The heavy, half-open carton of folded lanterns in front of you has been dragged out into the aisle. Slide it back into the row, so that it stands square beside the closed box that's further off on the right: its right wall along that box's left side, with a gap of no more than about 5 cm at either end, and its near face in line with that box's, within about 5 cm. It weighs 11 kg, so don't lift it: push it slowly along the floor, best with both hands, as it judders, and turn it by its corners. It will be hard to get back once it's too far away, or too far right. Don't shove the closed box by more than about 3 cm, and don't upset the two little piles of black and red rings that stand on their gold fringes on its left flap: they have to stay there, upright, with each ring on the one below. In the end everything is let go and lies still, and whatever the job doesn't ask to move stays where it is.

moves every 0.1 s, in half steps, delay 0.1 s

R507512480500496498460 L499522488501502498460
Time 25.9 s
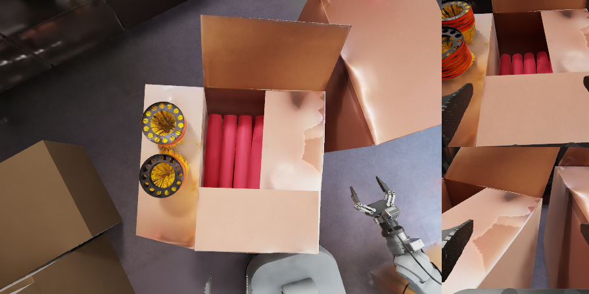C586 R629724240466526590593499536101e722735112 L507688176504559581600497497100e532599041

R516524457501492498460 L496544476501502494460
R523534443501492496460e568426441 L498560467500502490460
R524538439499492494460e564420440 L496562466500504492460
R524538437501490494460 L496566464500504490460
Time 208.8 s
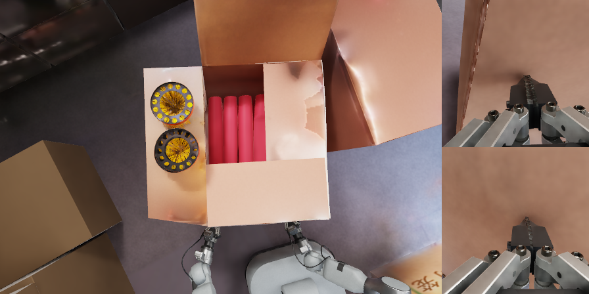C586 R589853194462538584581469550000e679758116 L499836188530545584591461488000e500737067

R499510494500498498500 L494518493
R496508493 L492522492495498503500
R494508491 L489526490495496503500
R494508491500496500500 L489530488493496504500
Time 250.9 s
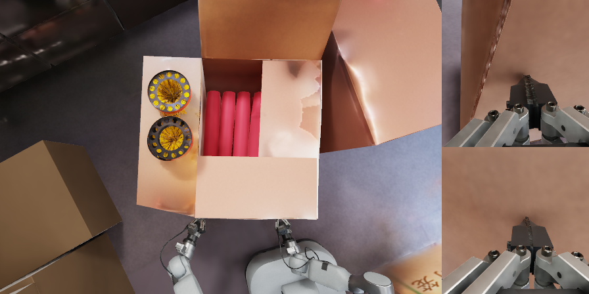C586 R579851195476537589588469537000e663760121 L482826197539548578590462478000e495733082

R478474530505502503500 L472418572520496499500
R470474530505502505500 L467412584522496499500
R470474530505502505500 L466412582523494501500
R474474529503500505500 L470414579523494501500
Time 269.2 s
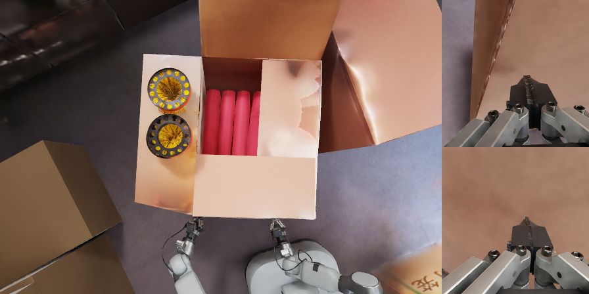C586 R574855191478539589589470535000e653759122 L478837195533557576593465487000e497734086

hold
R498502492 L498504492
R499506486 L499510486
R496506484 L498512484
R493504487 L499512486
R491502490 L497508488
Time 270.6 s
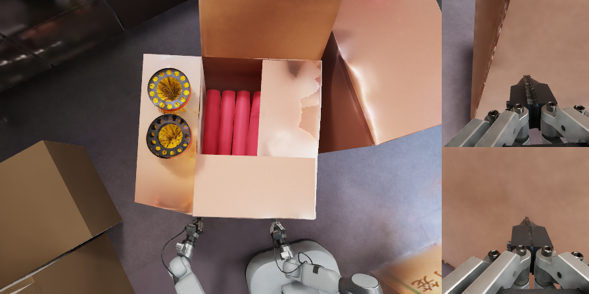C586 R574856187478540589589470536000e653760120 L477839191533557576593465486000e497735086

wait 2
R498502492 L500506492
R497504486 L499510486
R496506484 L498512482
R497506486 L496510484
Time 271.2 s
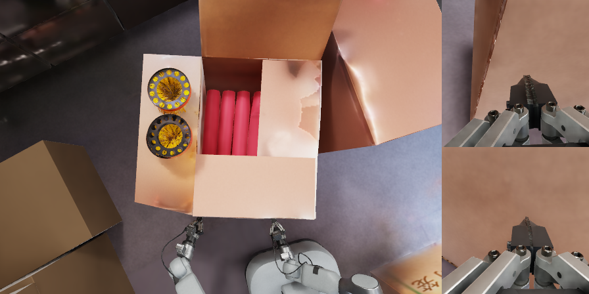C586 R573857185477540588588471537000e653760119 L477841189533557576593465486000e498736086

R497506488 L497508488
R497502488498500500500 L497508488
R499500494 L498506492
L499504496
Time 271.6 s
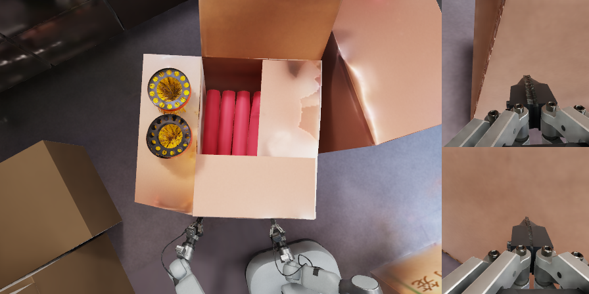C586 R573857183476541588588471538000e654760119 L476842187533557576593465486000e498736086

hold
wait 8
R513500528504490501500 L503492522504496499500
R525498554509482502500 L509482545507492496500
R538496546513480501500 L517476535509490496500
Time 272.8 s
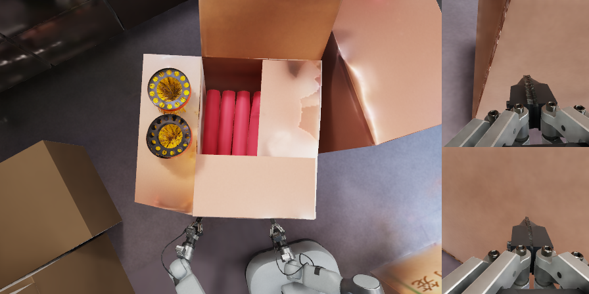C586 R574857186472540587587472541000e656760120 L476841190531555577593465488000e499737086

R527494516513478501500 L514476515509490496500
R521498501511478502500 L511480502509492496500
R525496510511478502500 L509480510510490498500
R517498521506488499500 L507486519506494499500
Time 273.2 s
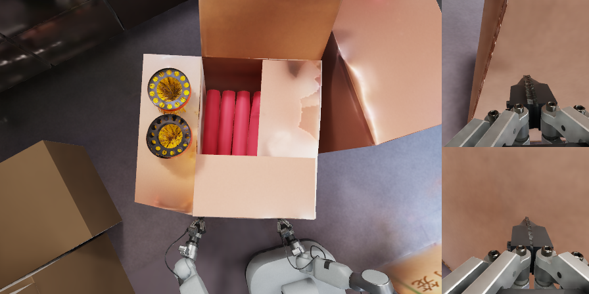C586 R580856190458532585580469551000e664759125 L478837194526549583593463493000e499737081

R508500527 L507494521
R486490520 L499490523
R484484518e502500500 L499488521
R481482517e504500499 L498486517
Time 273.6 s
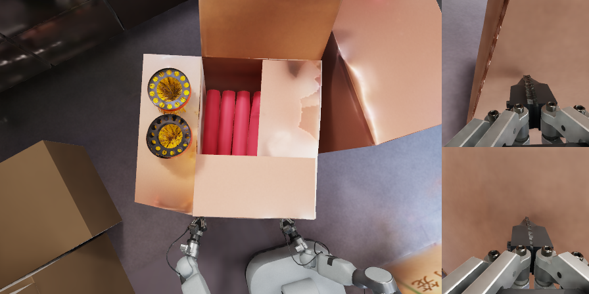C586 R580855195455531584578467554000e667758127 L479835198525547584592462494000e500738081

R488486517 L496484517
R489486515503500503500 L490466529506500501500
R488482519503500505500 L487444548515498501500
R487482522 L485442549515498501500
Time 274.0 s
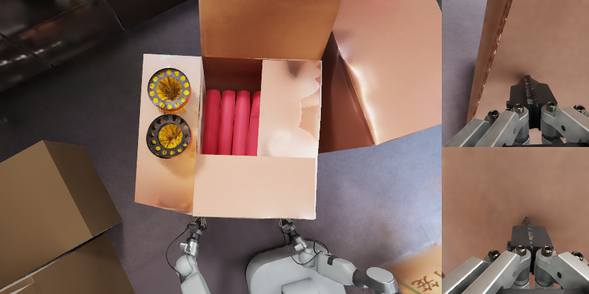C586 R580854196456531584578468553000e667758127 L479834199525548584592462494000e499737081

R482474529505500505500 L481422566519496502500
R478468536506502507500 L475400584525496500500
R478468536506502507500 L477400584525496500500
R473468535505502505500 L473402585525496500500
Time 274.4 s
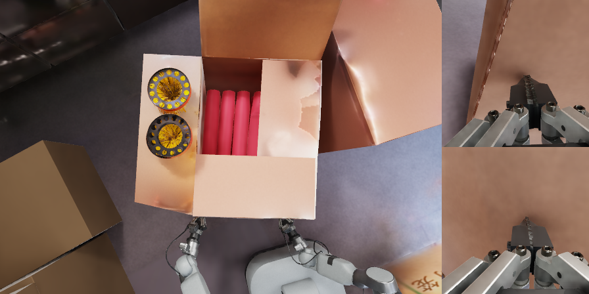C586 R579854196455531584578468553000e667758127 L478834199525548584592462494000e499737082

R475470535505502505500 L477408584523498501500
R500500500500500500500 L500500500500500500500
L500500500500500500500
R509496502 L507488502
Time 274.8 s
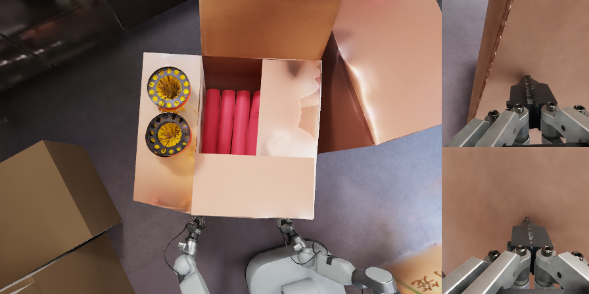C586 R578854196455531584578468553000e667758127 L477833200525547585592462494000e499737082

R509496502 L506490501
R505498503e502500501 L505492503e499498494
L500496502
L500496502
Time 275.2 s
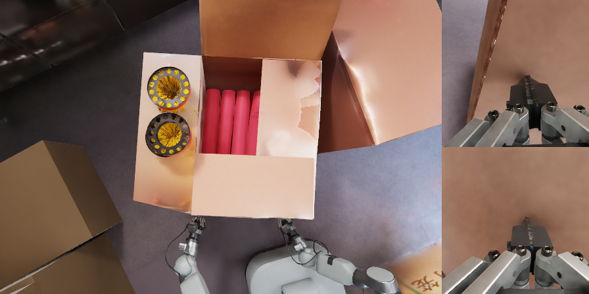C586 R579854196455531584578468554000e667758127 L478832200525547585592462493000e499737081

R501502494 L499502494
R499504488 L497508488
R496506484 L496512484
R492506483 L499512486
R492506485 L499510488
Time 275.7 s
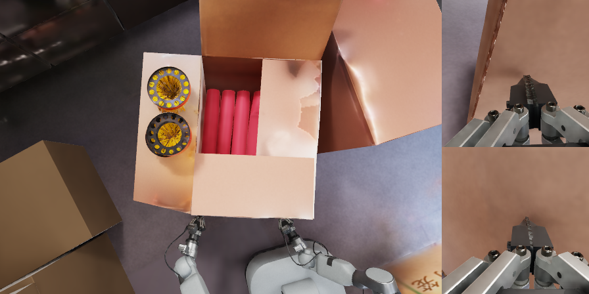C586 R579854194456531584579468553000e667758126 L478833198525546585592463493000e499738081

R494506485 L497512488
R494504485 L497512488
R493504487 L498508492
R494502491
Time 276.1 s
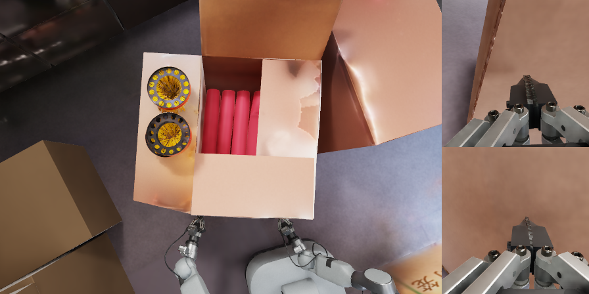C586 R579855192456531584579468553000e666759125 L477835195525546585592463493000e500738081

R494500493
R497500495
R495500495
R495500495
R495500495
R497500497
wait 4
R502504510 L500504510
R505506519 L501506522
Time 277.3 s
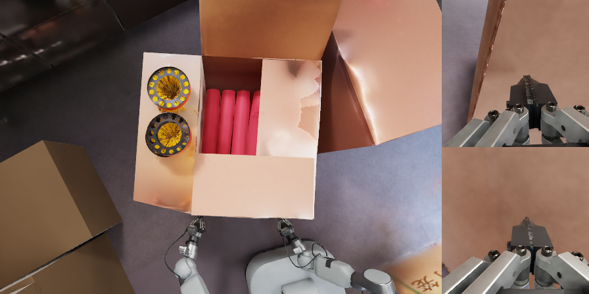C586 R578855191455531584578469554000e665759125 L477836196525546585592462493000e500738082

R504498526 L500496525498496500500
R500488527501504498500 L494486520496490501500
R495484524 L497480515
R493484522 L502478516
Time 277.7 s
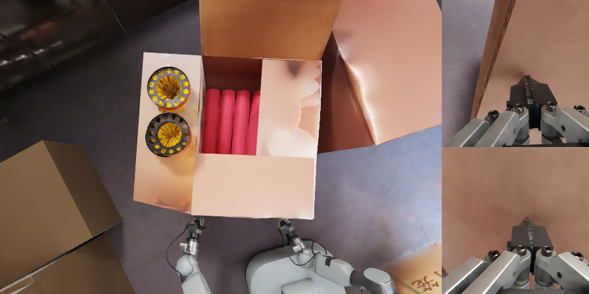C586 R577854195456531584578468553000e665758126 L477835200521548585593462498000e500738082

R495486524502502501500 L493462530508500500500
R497486521503502503500 L487442548516498500500
R498488519 L485442551516498500500
R494482526503502503500 L481422566519498502500
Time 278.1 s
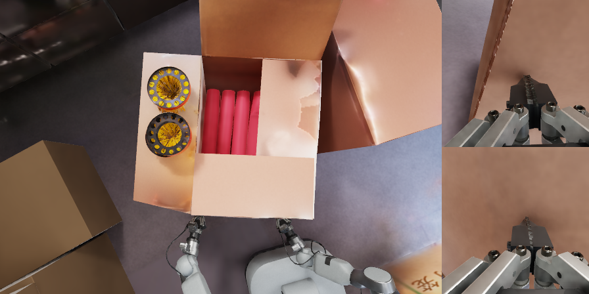C586 R576853196456531584578468553000e665758127 L477834200522548585592462497000e500738081

R488474534505502505500 L477398584523496503500
R488474534505502505500e494500501 L477398584525496502500
R485476532505504505500e489500498 L475402586525496500500
R500500500500500500500 L500500500500500500500
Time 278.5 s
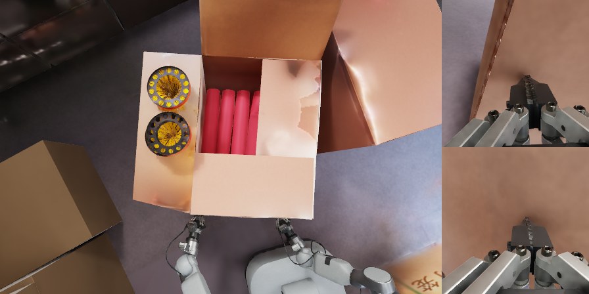C586 R575853196455530584578468553000e665758127 L477834200522548585593462498000e499738081

R500500500 L500500500500500500500
R499494513
R501496506 L501504498
R501498506
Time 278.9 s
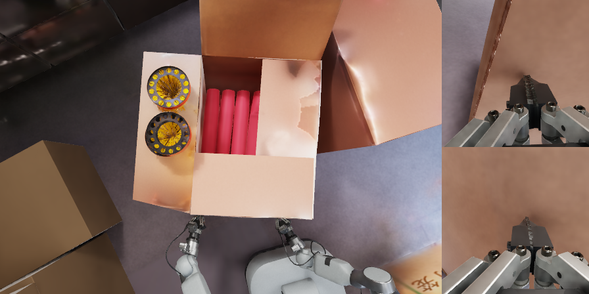C586 R575853195455531584578468554000e665758127 L477834200522548585593462498000e500738081

R503498505
R503498505
R503498505
R501502498 L498504492
R500504492 L499510486
R497506486 L498514484
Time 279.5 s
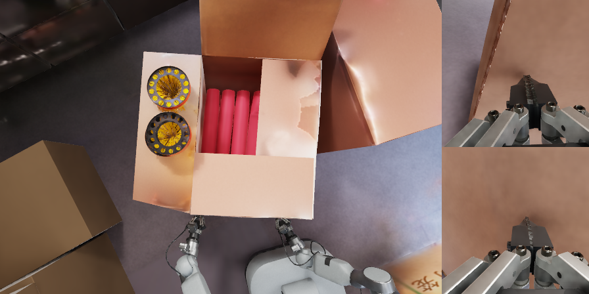C586 R575853195455531584578468553000e664758127 L476835199522548585593462497000e500738081

R496506484 L499514486
R496506484 L497512486
R498506484 L497510486
R496506484 L497510488
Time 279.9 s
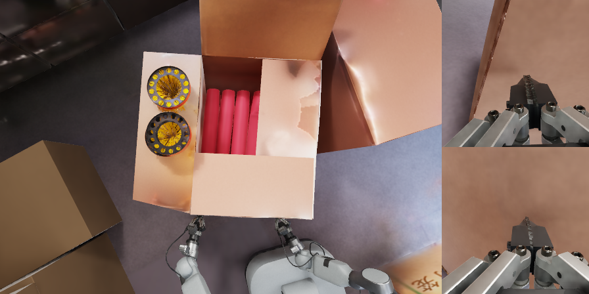C586 R574854192455531584578468553000e663759126 L476837196522548585593462498000e501739081

R497506488 L500508490
R498502492 L499506494
R501502494
R501502494
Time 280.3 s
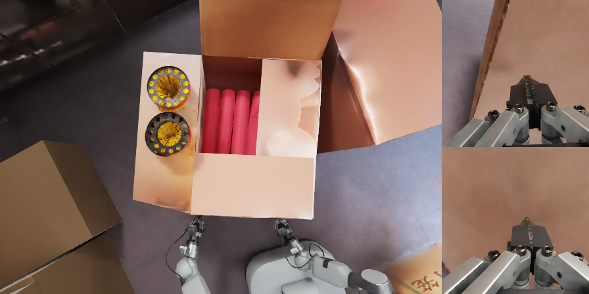C586 R574854191455531584578468553000e663759125 L476838195522548585593462498000e501739081

R501502496
R501502496
hold
hold
